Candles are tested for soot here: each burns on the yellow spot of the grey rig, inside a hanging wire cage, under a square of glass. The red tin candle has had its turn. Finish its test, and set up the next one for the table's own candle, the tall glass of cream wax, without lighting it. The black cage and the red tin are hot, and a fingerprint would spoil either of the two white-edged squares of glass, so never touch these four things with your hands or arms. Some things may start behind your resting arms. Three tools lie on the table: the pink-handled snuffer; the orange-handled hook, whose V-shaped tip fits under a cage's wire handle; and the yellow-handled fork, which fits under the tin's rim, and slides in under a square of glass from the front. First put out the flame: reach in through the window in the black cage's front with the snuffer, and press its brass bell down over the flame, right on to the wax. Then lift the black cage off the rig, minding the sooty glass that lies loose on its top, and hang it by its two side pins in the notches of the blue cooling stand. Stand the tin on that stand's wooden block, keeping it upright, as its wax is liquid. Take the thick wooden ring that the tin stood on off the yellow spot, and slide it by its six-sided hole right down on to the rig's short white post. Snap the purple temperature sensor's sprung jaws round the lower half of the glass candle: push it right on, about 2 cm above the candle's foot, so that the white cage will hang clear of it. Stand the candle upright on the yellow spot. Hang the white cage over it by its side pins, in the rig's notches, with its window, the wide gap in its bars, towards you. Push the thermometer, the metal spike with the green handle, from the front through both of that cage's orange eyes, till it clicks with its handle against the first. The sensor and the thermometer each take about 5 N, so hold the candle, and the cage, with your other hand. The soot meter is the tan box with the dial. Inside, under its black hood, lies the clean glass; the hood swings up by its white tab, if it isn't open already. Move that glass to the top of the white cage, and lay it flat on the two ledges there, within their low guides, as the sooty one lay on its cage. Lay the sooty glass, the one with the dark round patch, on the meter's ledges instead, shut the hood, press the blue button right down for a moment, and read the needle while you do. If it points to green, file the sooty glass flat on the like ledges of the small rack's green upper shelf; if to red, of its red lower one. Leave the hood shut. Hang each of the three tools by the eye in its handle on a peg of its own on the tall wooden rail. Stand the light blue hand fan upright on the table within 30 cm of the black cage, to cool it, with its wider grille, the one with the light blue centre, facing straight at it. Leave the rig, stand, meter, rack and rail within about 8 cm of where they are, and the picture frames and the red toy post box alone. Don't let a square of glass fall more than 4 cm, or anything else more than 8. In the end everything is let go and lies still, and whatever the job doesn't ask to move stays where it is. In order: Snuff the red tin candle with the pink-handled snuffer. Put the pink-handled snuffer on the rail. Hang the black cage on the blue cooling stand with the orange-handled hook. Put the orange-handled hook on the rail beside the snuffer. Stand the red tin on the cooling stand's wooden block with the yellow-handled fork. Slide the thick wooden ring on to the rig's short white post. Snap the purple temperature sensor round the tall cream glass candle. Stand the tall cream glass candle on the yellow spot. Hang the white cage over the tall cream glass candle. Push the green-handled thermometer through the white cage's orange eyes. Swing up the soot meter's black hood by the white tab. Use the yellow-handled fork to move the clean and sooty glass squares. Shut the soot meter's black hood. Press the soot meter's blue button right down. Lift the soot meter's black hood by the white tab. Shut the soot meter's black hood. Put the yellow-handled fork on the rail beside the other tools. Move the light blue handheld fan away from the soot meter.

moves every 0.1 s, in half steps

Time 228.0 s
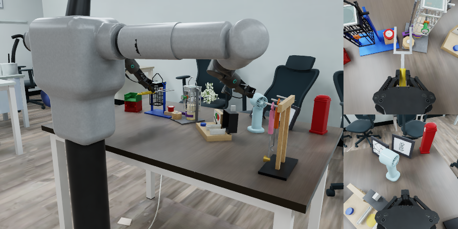C514 R580555535561552560569503428000e540500418 L477563602550575542565499424014e365509588

L437500536499480497490
L440500535500482500490
L447496534500484500490
L455496529500486500490
L467496521502490501490
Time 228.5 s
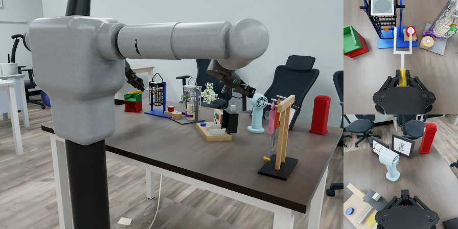C514 R580555535561552560569503428000e540500418 L464563611544575549575499434014e355508585

L475496518502492501490
L479494515500494500490
L481494514500494500490
L484494513
L487494510502496501490
